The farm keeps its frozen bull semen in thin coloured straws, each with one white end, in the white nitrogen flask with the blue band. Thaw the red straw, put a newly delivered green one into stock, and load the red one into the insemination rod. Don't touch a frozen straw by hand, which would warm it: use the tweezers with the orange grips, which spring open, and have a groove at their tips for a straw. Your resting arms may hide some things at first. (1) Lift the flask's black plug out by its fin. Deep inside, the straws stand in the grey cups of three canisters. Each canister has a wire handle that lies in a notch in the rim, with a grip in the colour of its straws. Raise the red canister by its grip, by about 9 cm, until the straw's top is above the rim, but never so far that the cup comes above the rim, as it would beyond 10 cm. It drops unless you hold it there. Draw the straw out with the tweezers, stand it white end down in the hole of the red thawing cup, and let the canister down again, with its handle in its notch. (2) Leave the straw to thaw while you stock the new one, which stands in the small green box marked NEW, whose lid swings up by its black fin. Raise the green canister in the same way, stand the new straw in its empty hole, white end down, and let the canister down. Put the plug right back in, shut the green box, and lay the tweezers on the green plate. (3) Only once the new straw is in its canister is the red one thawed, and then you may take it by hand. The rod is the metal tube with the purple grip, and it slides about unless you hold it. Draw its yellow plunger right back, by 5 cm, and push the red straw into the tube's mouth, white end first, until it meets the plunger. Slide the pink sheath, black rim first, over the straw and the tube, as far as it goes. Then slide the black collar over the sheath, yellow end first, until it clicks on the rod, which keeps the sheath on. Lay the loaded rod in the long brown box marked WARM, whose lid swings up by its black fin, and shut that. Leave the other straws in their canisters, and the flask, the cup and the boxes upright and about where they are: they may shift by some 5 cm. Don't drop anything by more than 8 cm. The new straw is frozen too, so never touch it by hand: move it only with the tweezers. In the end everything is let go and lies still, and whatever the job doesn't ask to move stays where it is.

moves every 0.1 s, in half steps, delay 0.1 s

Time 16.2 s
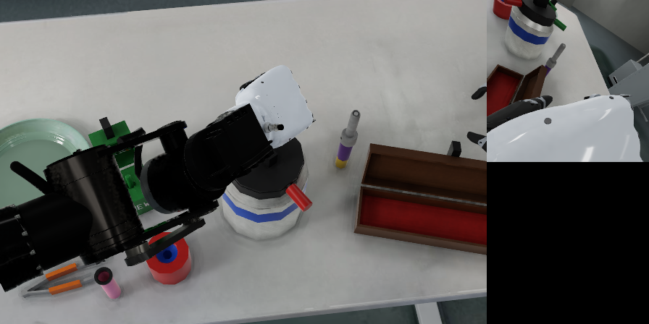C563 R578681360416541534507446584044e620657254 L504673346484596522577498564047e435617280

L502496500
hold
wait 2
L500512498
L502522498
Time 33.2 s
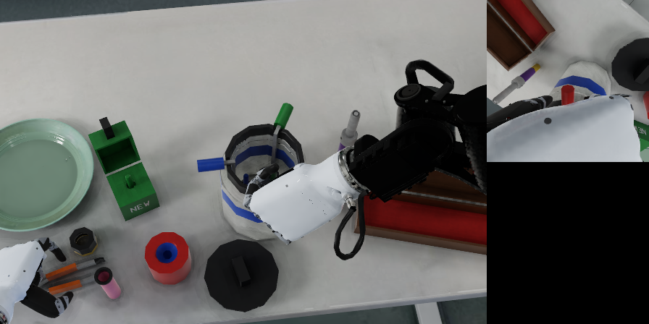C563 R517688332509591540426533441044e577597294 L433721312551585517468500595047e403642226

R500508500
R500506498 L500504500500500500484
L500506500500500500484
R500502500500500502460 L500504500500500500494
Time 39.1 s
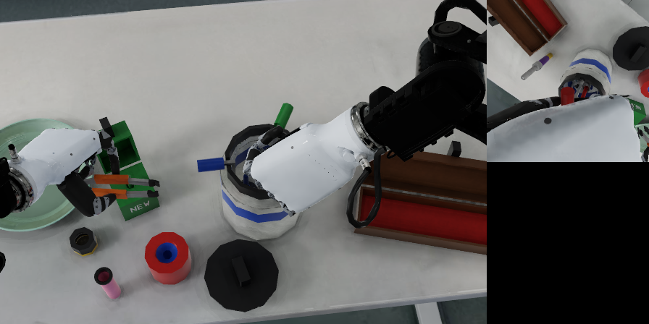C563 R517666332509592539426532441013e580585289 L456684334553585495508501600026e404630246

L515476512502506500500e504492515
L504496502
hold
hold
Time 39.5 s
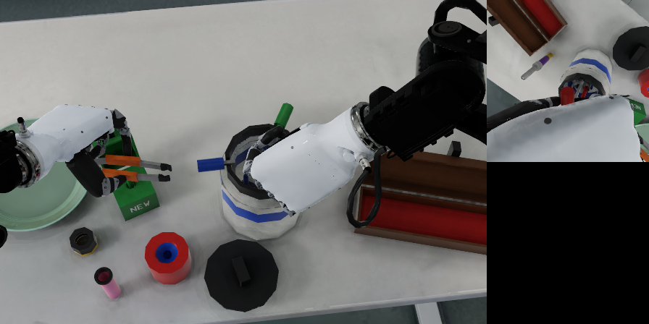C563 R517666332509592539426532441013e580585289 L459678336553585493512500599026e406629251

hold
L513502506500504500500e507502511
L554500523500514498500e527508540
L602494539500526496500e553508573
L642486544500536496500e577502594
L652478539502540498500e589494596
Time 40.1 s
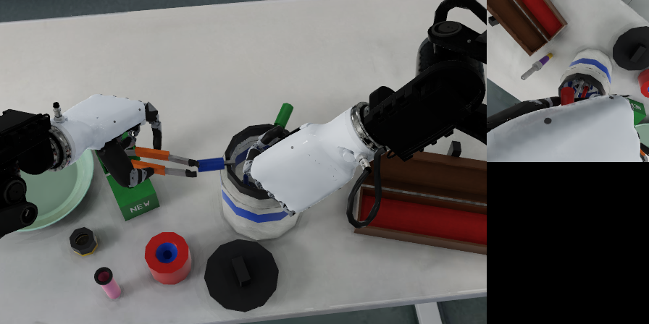C563 R517666332509592539426532441013e580585289 L472680341552584486524501597026e412629259

L638476527504536502500e587486579
L595482514502524502500e562486552
L546488506502512500500e530492522
L512496503
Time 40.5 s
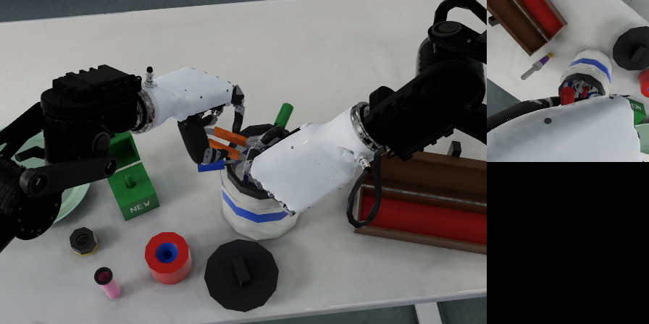C563 R517666332509592539426532441013e580585289 L494676345548585476544501590026e425628272

hold
hold
hold
L500508500
L500514500
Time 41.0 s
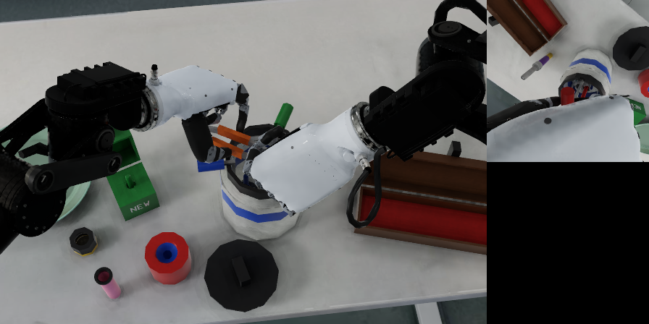C563 R517666332509592539426532441013e580585289 L494676345547585476544500590026e426628273

L500518500
L498522500
L498522500
L500522498
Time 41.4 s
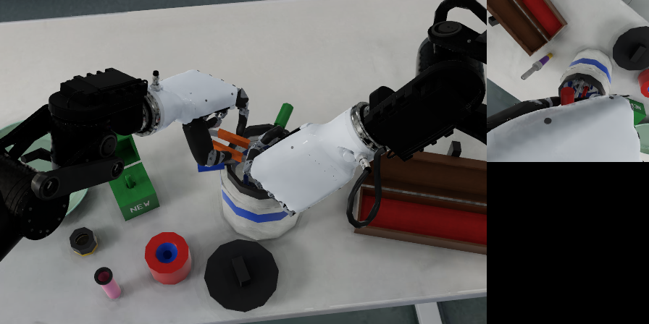C563 R517666332509592539426532441013e580585289 L494680345547585476545500590026e426629273

L500518498
L500514498
L500508500498500502486
L500504500498500502486
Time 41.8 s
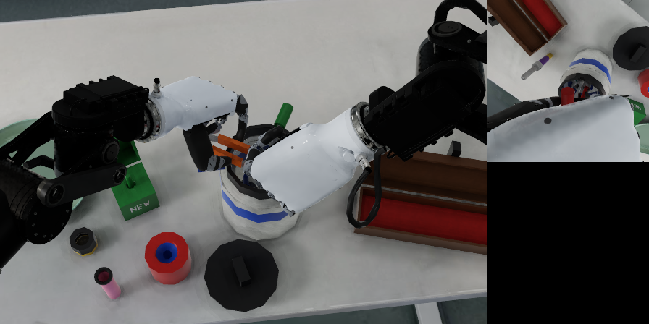C563 R517666332509592539426532441013e580585289 L494683345547585476544501590024e427630273

L500500500500500500493
L500500500500500500493
L500500500500500500493
L500488500
L500478500
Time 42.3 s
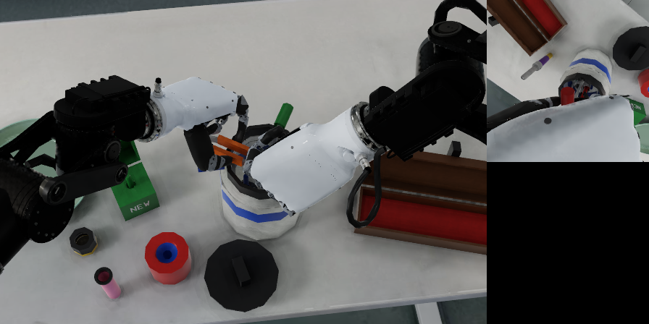C563 R517666332509592539426532441013e580585289 L494683345547585476545501590022e427630273

L500468502
L500468502
L500468502
L500468500
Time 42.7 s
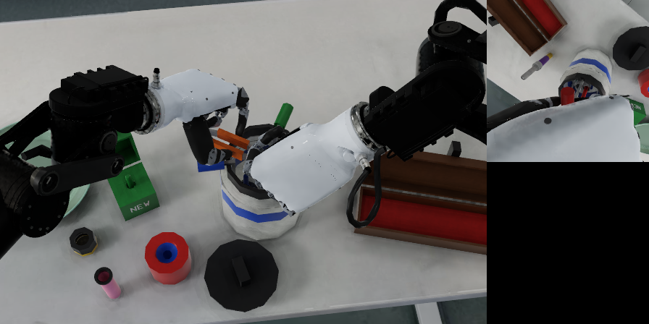C563 R517666332509592539426532441013e580585289 L494678345547585475545501590022e426628273

L500468500
L498468502
L498468502
L500468502
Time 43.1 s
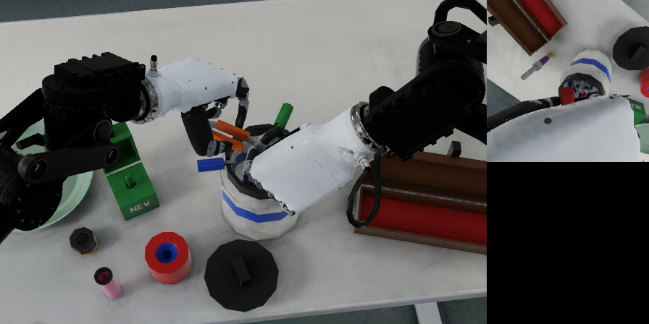C563 R517666332509592539426532441013e580585289 L494672345547585475545501590022e426625273

L500480500
L500490502
hold
hold
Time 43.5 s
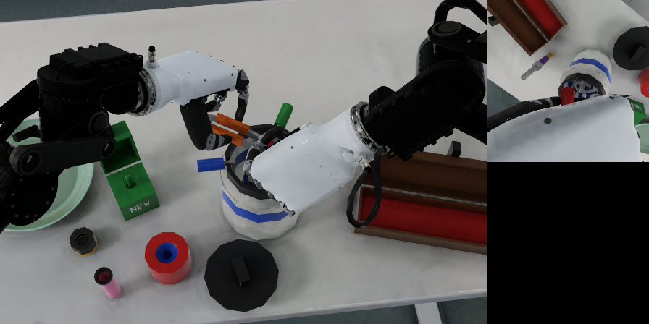C563 R517666332509592539426532441013e580585289 L494669345546585476545501589022e424624273

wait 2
L477490489e478498485
L436476464500498498490e441492458
L421478456e430490447
L445494475e460494467
L481502492
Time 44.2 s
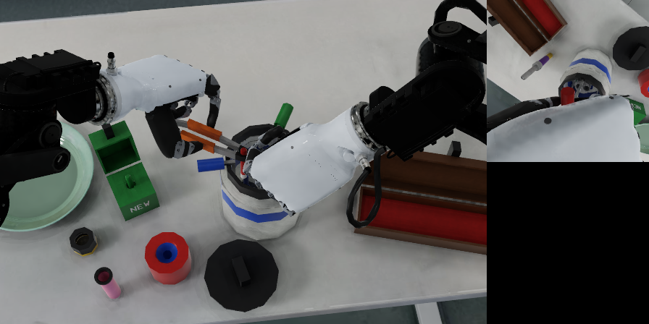C563 R517666332509592539426532441013e580585289 L485664340548585477544500590022e417623268

hold
hold
hold
L484516496500496500490e491508489
L445556485500492498490e470524462
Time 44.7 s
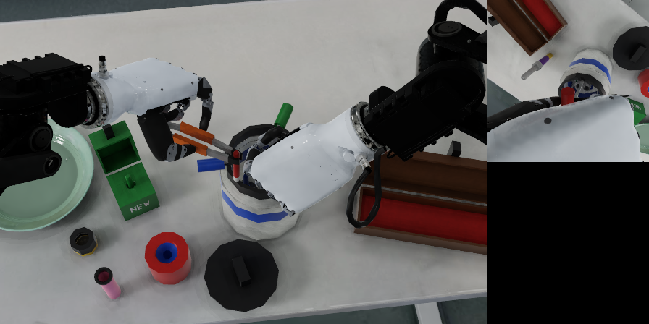C563 R517666332509592539426532441013e580585289 L483665339548585477544500590022e415623265

L402602466500490496490e450538431
L375630436496492500490e443538408
L383626417496496503490e451526409
L420586432e468514434
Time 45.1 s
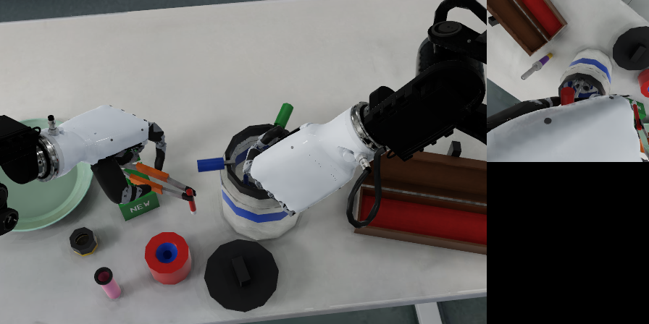C563 R517666332509592539426532441013e580585289 L466683331550584480540499592022e407628254

L462540463e486504468
L489510491
hold
hold
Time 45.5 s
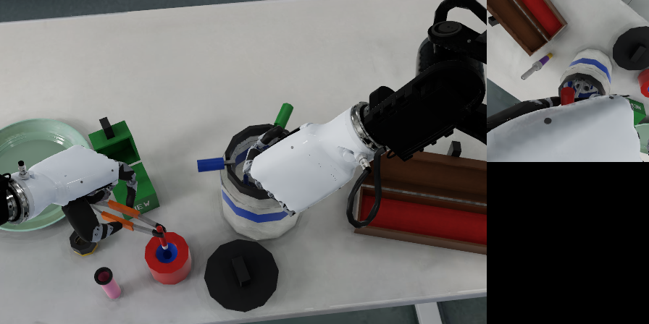C563 R517666332509592539426532441013e580585289 L458691324549585479539500592022e404630247

hold
R500512500 L500512498
R502524500 L500522498
R502532496 L499530496
R504534497 L500530498
R502534496 L500530498
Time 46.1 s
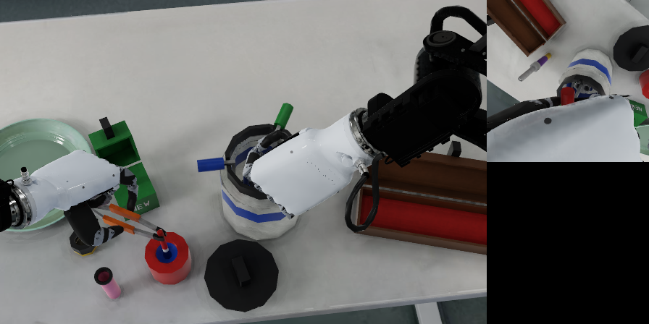C563 R517670333508591540426532442013e580587290 L458695324549585479540500592022e404631247

R502536496 L502530498
R502534496 L502530498
R504534497 L502530500
R502534496 L502528500
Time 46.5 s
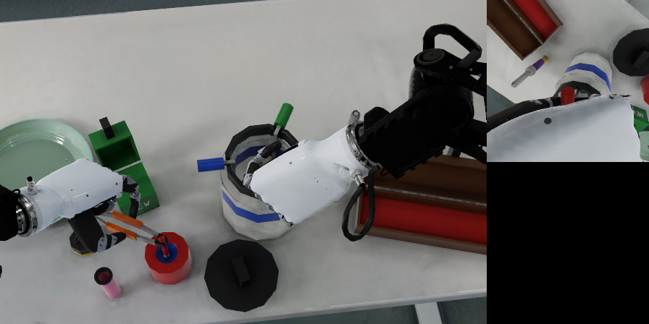C563 R517676332508591540426532441013e579590291 L458700324549585479540500592022e406634247

R502534496 L502528498
R502534496 L502524498
R502534498 L502520498
R502532498 L502510500502500498518
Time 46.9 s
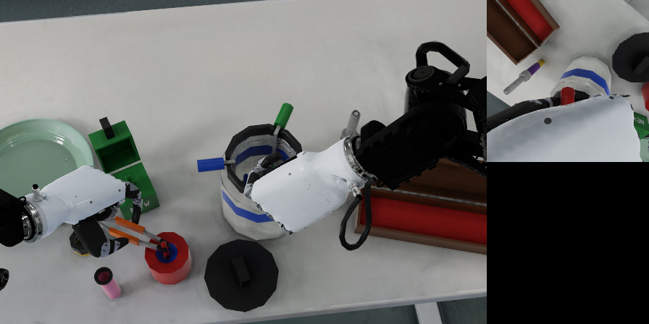C563 R517681332508591540426532441013e578593293 L458705324549585479539500592022e407636248

R502530498 L500504498500500498518
R502526496 L498492498500500500512
R502522498 L500480500
R502514498 L500484502
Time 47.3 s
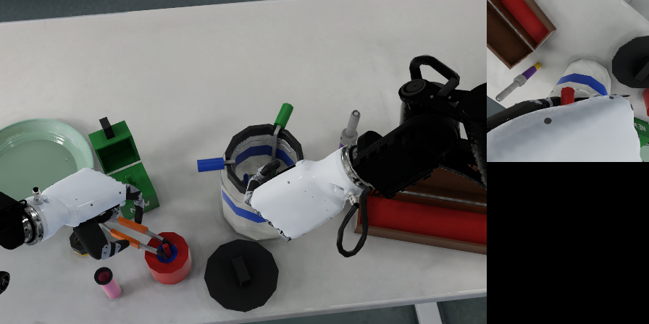C563 R517686332508591540426532441013e578596294 L458705324550584479540499592028e407637248

R502512498 L498484502
R500510498 L498482500
R502510498 L500480502
R502506500498500498535 L500490502
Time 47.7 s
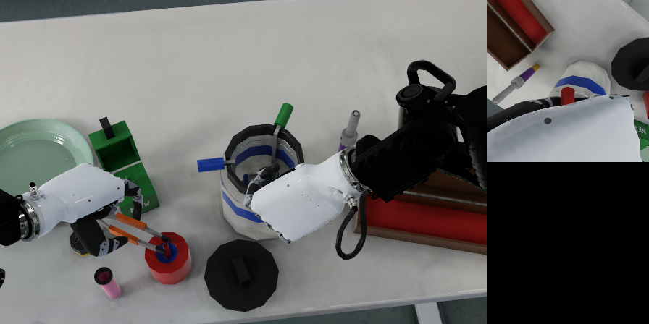C563 R517688332508592539426532441013e577597294 L458702324550584479540499592028e406635247

R502504500498500498535 L500496502
R500504498500498498523
R502504496500498500506
R502504496
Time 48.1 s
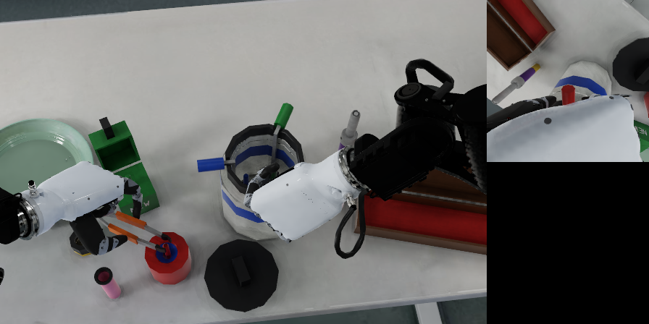C563 R517688332509591539426533441036e577597294 L458701324549584479540499592028e406635247

hold
hold
R500494498
R500488498
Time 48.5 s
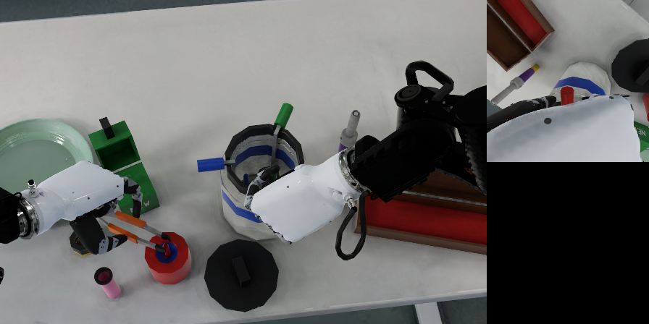C563 R517688332509592539426532441036e577597294 L458701324549584479540499592028e406635247

R500484498
R500484500
R498484500
R498486500
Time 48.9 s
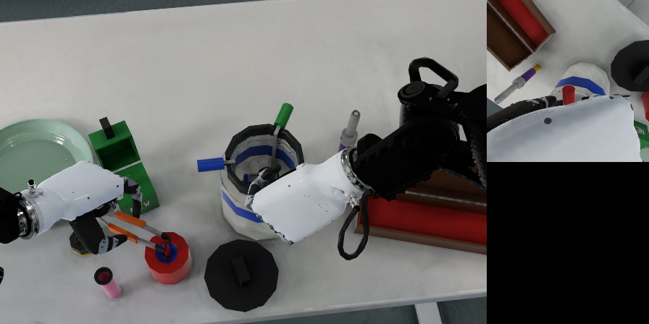C563 R517686331509592539426532441036e577595293 L458701324549584479540499592028e406634247

R498488500
R498488500
R498488500
R498488500
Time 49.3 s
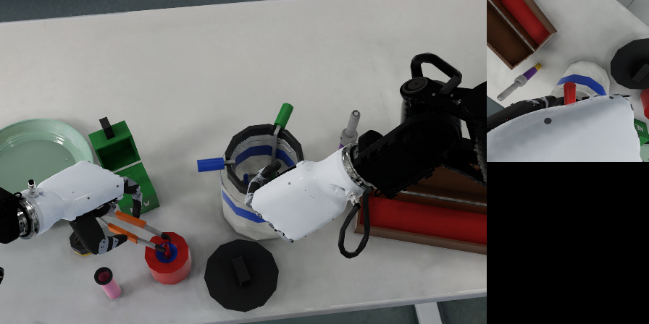C563 R517684331509592539426532441036e578594293 L458701324549584479540499592028e406634247

R498492500
R498492500
R498490500
R498488500
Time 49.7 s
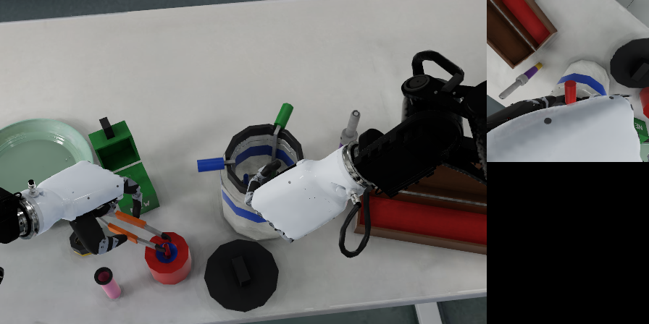C563 R517683331509592539426532441036e578593293 L458701324549584479540499592028e406634247

R498488500
R500488502
R500488502
R498490502
